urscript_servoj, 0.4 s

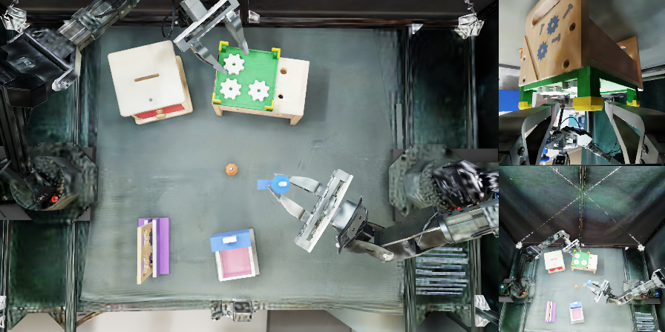R joints 25 -13 46 -110 62 130, 1 -59 281, 50 87 -2, -87 50 1, 17. L joints 52 38 -22 -57 88 -71, 268 22 161, -63 -58 -52, 68 -74 2, 56. Camera -2 2 884, 6 -2 -100, 0 -100 2
servoj([0.4398, -0.2239, 0.8079, -1.9189, 1.0816, 2.2730]) # right
rq_move(186) # right
servoj([0.9151, 0.6693, -0.3842, -1.0024, 1.5414, -1.2467]) # left
rq_move(31) # left

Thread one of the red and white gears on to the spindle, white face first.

servoj([0.4442, -0.2193, 0.8116, -1.9183, 1.0812, 2.2685]) # right
rq_move(255) # right
servoj([0.9062, 0.6856, -0.3606, -1.0064, 1.5259, -1.2234]) # left
rq_move(29) # left
